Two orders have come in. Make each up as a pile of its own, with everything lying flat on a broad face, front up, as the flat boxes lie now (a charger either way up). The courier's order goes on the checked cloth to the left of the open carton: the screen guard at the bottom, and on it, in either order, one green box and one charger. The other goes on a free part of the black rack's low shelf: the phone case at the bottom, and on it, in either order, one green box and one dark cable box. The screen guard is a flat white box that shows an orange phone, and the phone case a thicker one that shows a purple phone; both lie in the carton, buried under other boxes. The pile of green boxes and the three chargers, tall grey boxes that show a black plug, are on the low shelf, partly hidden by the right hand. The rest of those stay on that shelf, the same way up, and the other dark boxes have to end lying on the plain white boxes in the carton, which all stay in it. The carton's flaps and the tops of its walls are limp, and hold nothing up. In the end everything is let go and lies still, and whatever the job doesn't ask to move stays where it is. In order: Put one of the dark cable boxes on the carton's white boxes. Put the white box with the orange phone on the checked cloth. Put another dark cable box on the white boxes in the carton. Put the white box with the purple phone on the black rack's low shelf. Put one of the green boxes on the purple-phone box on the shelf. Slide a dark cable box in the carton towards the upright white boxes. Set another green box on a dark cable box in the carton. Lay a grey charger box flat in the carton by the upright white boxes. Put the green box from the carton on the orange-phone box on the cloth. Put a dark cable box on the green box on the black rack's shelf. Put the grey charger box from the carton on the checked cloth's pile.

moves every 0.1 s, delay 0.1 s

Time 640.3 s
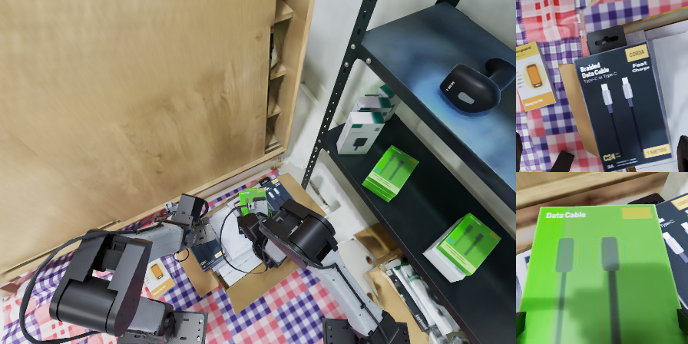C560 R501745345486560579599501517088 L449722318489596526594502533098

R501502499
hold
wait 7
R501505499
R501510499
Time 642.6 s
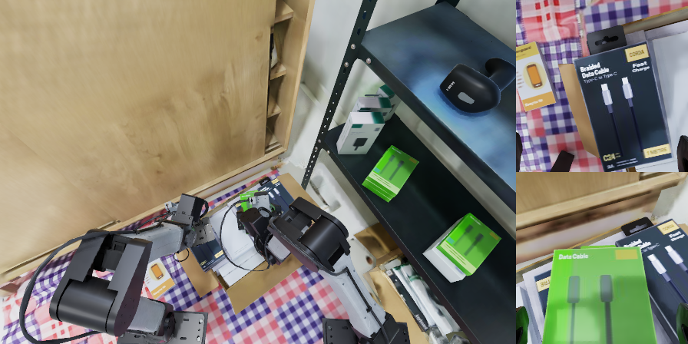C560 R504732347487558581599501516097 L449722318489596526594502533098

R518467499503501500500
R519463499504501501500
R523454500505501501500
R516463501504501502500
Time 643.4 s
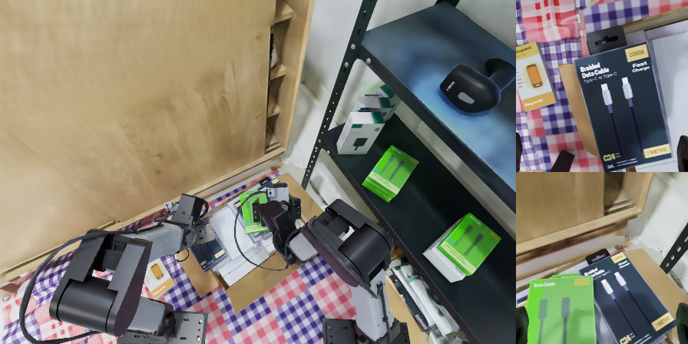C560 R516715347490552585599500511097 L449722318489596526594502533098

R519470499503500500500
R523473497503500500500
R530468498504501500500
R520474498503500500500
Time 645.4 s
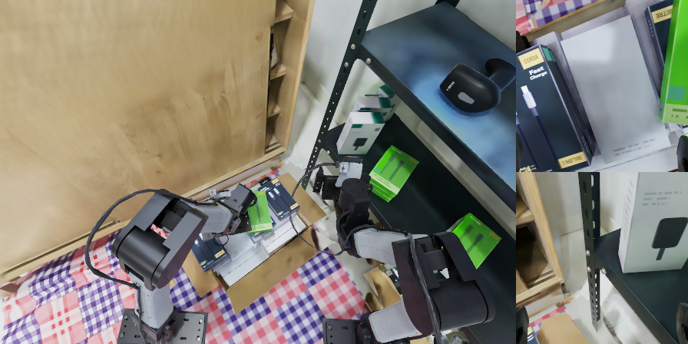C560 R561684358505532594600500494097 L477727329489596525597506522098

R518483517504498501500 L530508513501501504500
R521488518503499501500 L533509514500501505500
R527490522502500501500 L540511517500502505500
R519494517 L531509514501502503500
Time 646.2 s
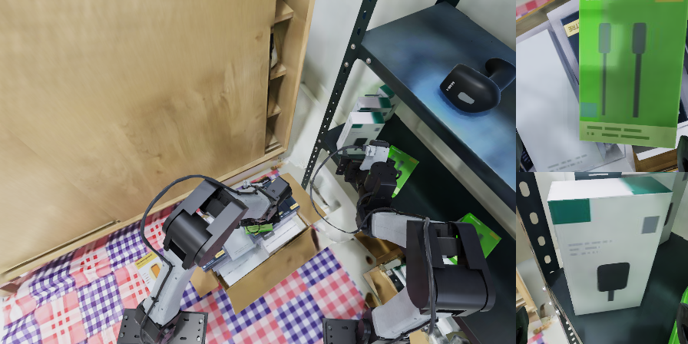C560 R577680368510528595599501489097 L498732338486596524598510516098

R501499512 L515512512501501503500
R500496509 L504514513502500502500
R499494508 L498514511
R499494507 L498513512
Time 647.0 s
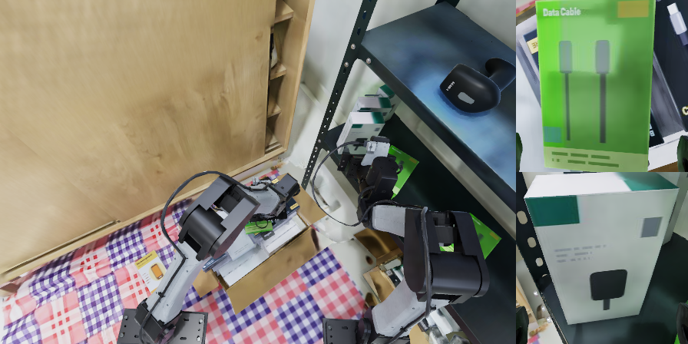C560 R578682372510529595599501490097 L503737343486596525598511514098

R500495505 L497510512
R499495505 L498509509
R499494504 L498508507
R498495503 L499507505
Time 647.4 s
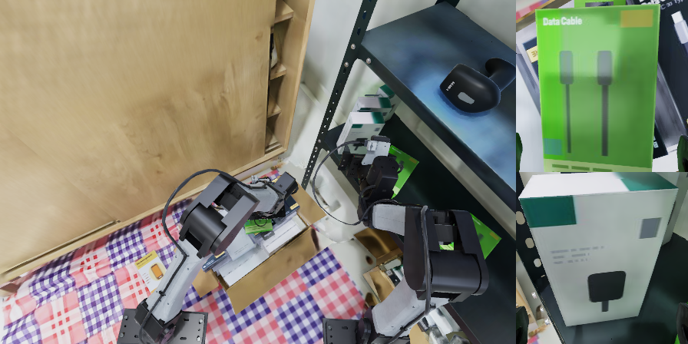C560 R579682373510529595599501490097 L502738345486596525598511514098

R498495503 L499506505
R498495503 L499506505
R498495503 L499506505
R498495503 L499506505
R498495503 L499506505
R498496503 L499505504
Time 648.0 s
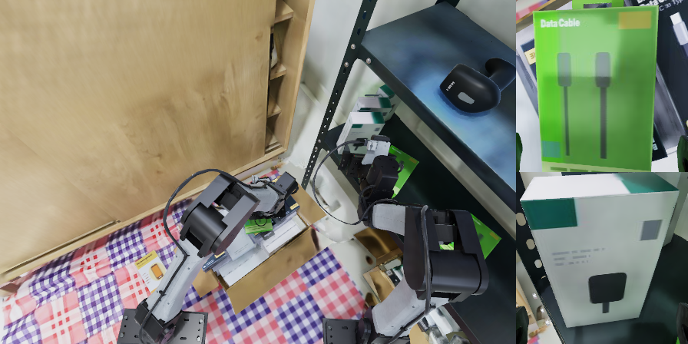C560 R579681373509528596600501490097 L502739346485596525598511514098

R499498501 L499503503
L499501502
hold
hold
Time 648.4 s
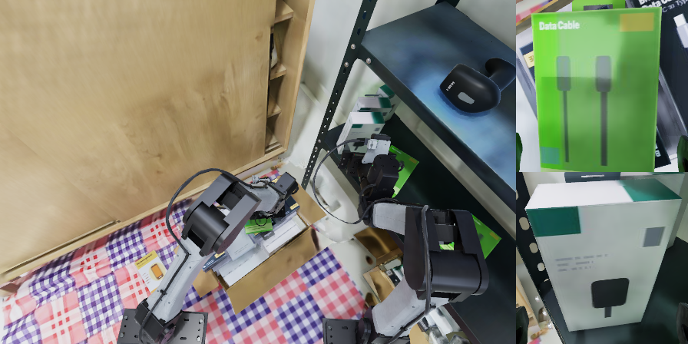C560 R578681374508528596600501491097 L502739346485595525598512514098

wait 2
R501501507 L497508503
R502503514 L493516505
R502505519 L493519503
R501507519 L494517500
R501506517 L495511501
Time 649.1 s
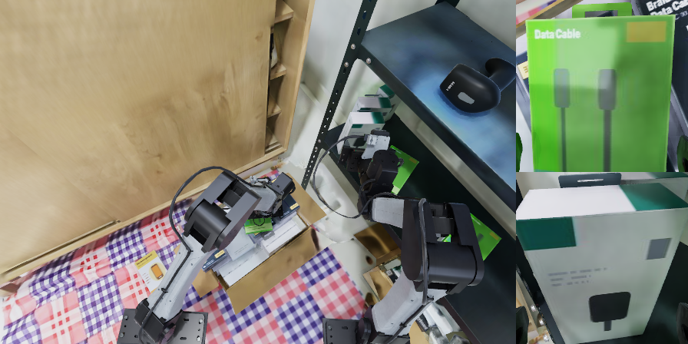C560 R579681378508527596600501491097 L500744348485595526598512515098

R502505515 L494506503
R504505510 L495506503
R506505507 L496507501
R504505506 L498509499
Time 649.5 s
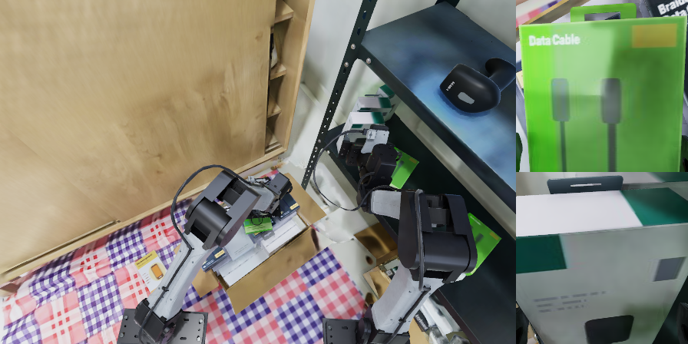C560 R580682383508526596600501491097 L499746349484595526598512515098

R500505507 L498510499
R499506508 L499507499
R500506509 L499504499
R500506509
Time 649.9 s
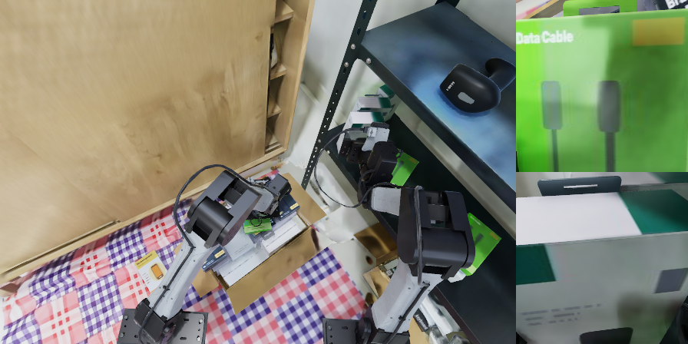C560 R581683386507526596600501492097 L498749349484595526598512514098

R500506508
R500506508
R501507507
R501506505
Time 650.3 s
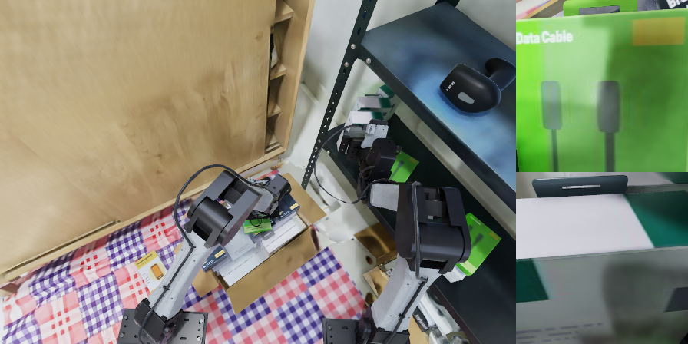C560 R581683389507526596600502492097 L498749349484595526598513514098

R501505502
R501505500
R501504500
R501504500
R501504500
R500504500
R500504500
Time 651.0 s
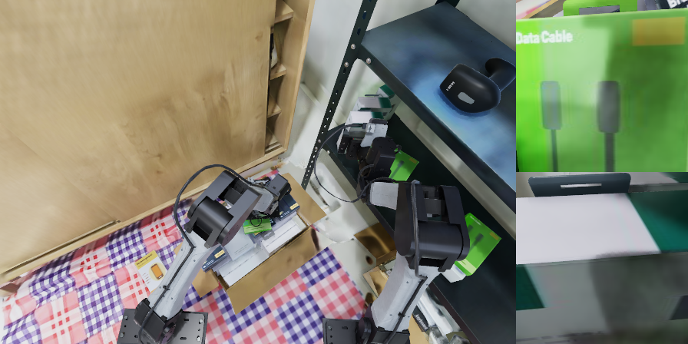C560 R581684389507526596600502492097 L498749349484595526598513514098

R501504500
R501504500
R501503500
R501503500
R501503500
R501503500
R500503500
R500503500
R501502500
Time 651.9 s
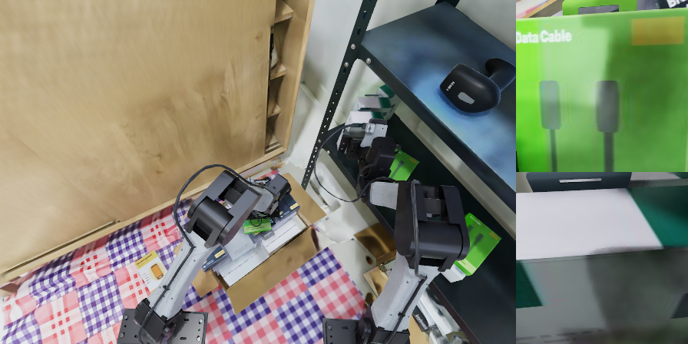C560 R581684389507527596600502492097 L498749349484595526598512514098

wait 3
R500501500499501500469 L500500499501499500470
R500501500500501500469 L500500499500499500470
R500501500500501500479 L499500499500499500476
R500501500500501500479 L499500499500499500476
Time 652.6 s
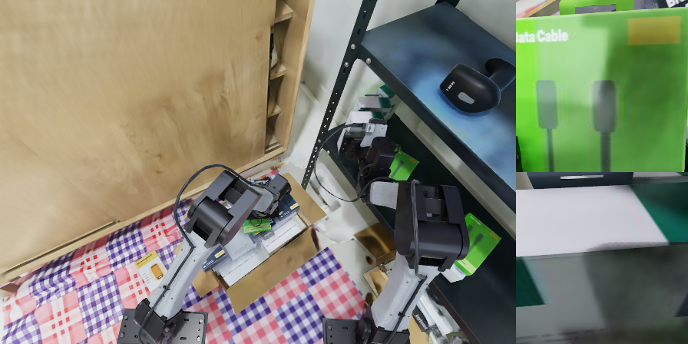C560 R581684390507528596600501492089 L498749349485595526598512514093

R500501500500501500479 L499500499500499500476
R499495498 L502491504502499498490
R498489496502501500490 L505482509504499497490
R498484492 L506476512504499497490
R498478488 L507469514505499497490
R498468482 L504461512504499498490
R498458477 L502453509504499498490
R487454475501503501490 L492454503505497497490
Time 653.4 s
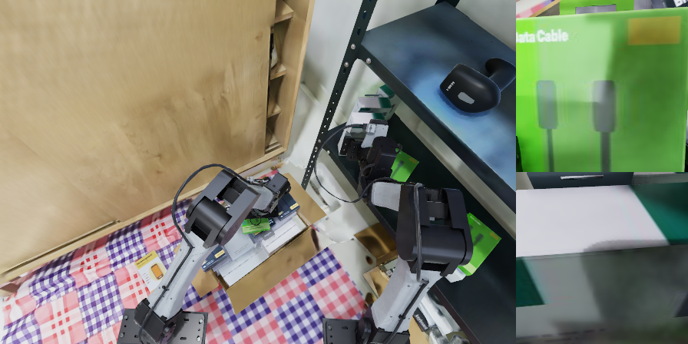C560 R581683387508531595600501492089 L497746349483596523598514514093

R476454474499505501490 L482460496506496496490
R468458473498507502490 L470470484504495497490
R474466479500507502490 L474480483502495498490
R478475478498508503490 L475482482502496498490
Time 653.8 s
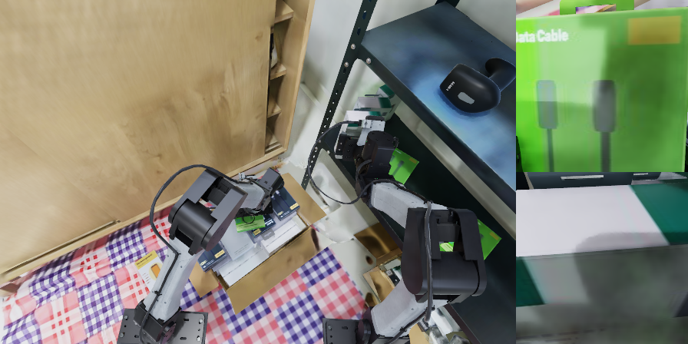C560 R573675380510539592599499489089 L491737347484595525598512518093

R479482475495509504490 L474480482503495497490
R472480473495509505490 L468478478503494498490
R478470483501508505490 L476480485504495498490
R480472487502508505490 L475483485504496498490
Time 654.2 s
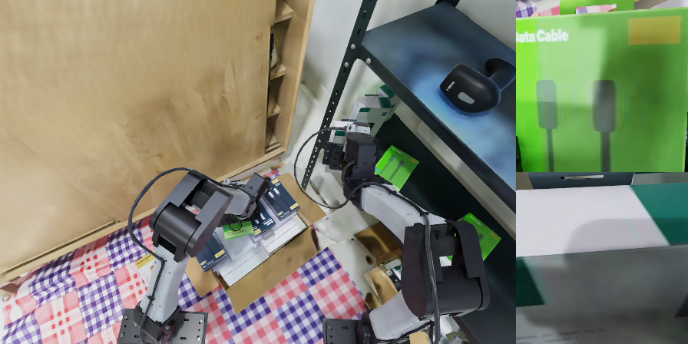C560 R564679371514554583599497485089 L481735340483596524597511523093

R480478487499508505490 L472486482504495498490
R474486483496507505490 L464487477502495499490
R478482489500506506490 L474488483502496499490
R477480490501507506490 L474491483502497499490
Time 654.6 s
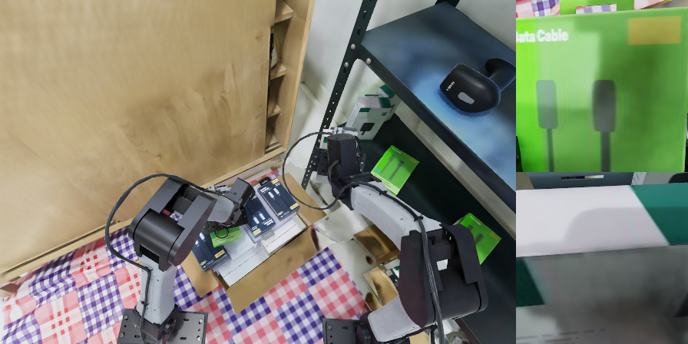C560 R556681364517565574598496481089 L469733333482596523595510530093

R475484486498508506490 L472493482503497498490
R469488482495508507490 L464495477502496498490
R475487489499508507490 L473495482502497499490
R477492493498509507490 L474497482502498499490
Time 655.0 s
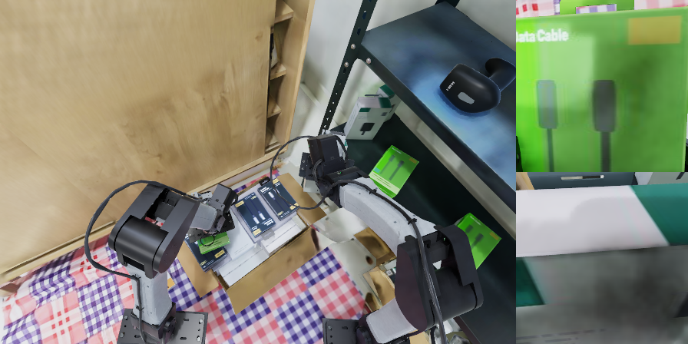C560 R548682359517572567598496479089 L460733328483596523593509535093

R477500490495509506490 L472499481502498499490
R473505487492508506490 L465501476501497499490
R478501491496507506490 L474500481
R479500494497508507490 L476502481501499499490
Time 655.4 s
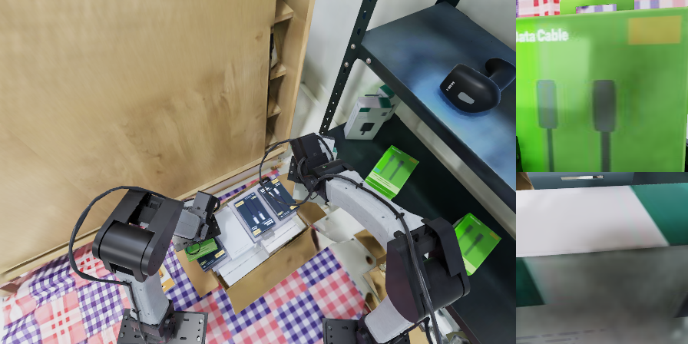C560 R541685354518580556596496474089 L450734323482596523591508540093

R477502493495508507490 L475504481501499499490
R473507491493507508490 L469507474499498499490
R475506493495506508490 L476505478
R476507493494506508490 L475505478500500499490
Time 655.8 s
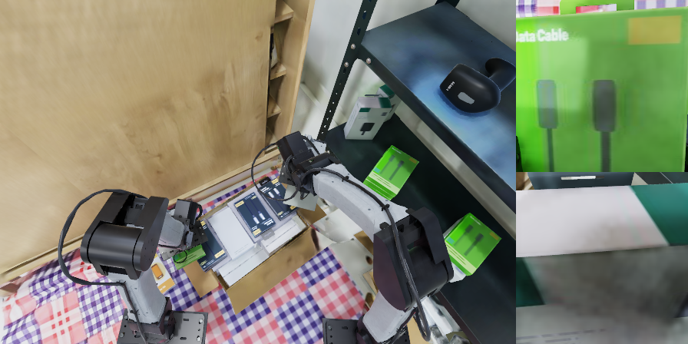C560 R536688351519586547595497469089 L440737317482596522589506545093

R476509493492507508490 L473506478500499499490
R473512492491507509490 L467508472499498499490
R477509494494506508490 L479507476
R477510493493506508490 L479508478498501499490
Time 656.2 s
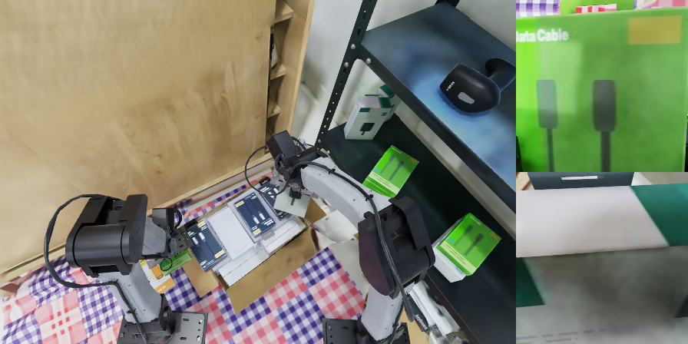C560 R530693349517592536593497464089 L429739313481596523586505551092

R476511493491506508490 L475508481500501498490
R474516492490507508490 L468509479500499499490
R473520491489507509490 L469510475499500498490
R473520490488507509490 L472511475499502498490
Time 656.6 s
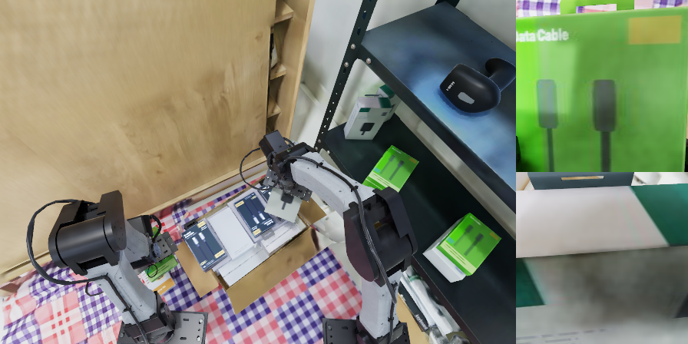C560 R525699347513596524591498459089 L416742309480595523583504556092

R473519490488507509490 L473512475500502498490
R477512492492505507490 L485508483500504498490
R478514492491506507490 L488515488500504498490
R478518492489507507490 L486522493501504499490
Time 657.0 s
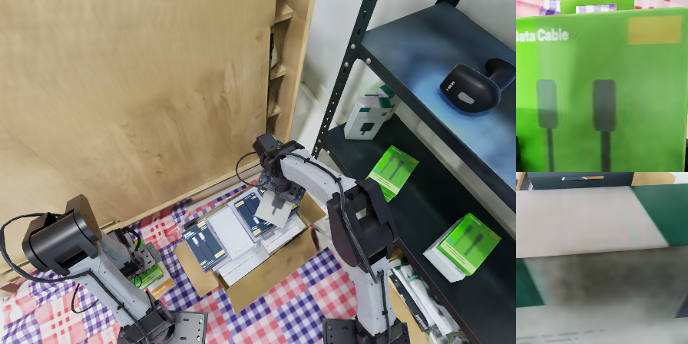C560 R519706345508599510589498454089 L406746301481596521581503559092

R477524492487507508490 L481529491500502500490
R478529490486507507490 L489533495
R478531490486507507490 L496536500500503501490
R478531491486508507490 L502539502499503500490
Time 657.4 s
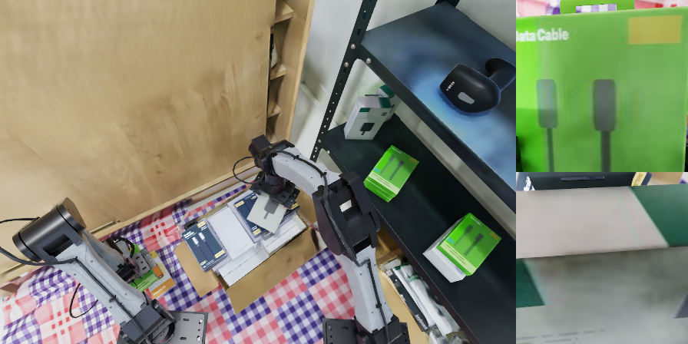C560 R513717343503600495586495449089 L399759299479596521580504560092

R482520492489506506490 L504527501
R483522492489506506490 L505525503499501501490
R481525493489506506490 L504528507500501503490
R479532493487507507490 L509537506
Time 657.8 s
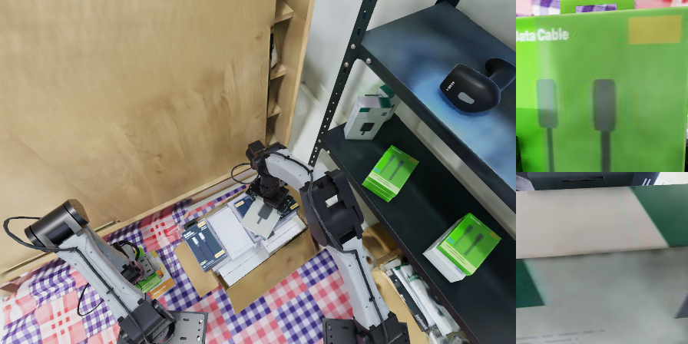C560 R509725342499599485584493446089 L399769300480596521581504559092

R485526490488506505490 L509526503498500501490
R490519494492504504490 L507525502498498502490
R494511501497503503490 L502526505499497504490
R496508506499503503490 L503530504498497503490
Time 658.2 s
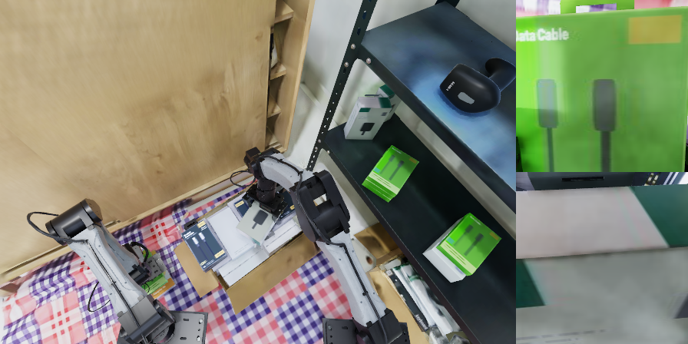C560 R506735341496597475583490445089 L401781302479596520581506558092

R499509506499503502490 L505525501498497502490
R500507504499502502490 L502513501499498502490
R499505502 L499509502
R497503501 L497509503
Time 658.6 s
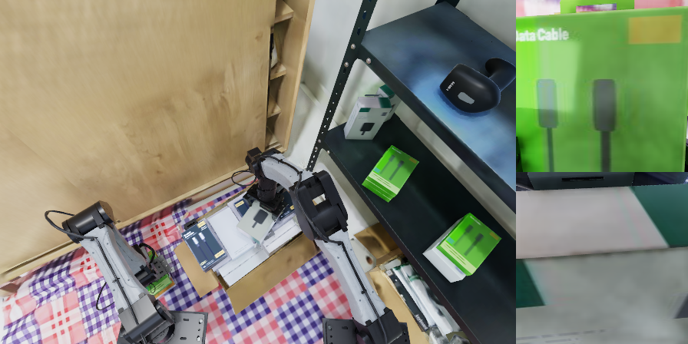C560 R507738342495597474582489443089 L403790302478596518581507559092

R496502501 L498510503
R496502501 L500508501
R496502501 L500506501
R496502501 L500506501
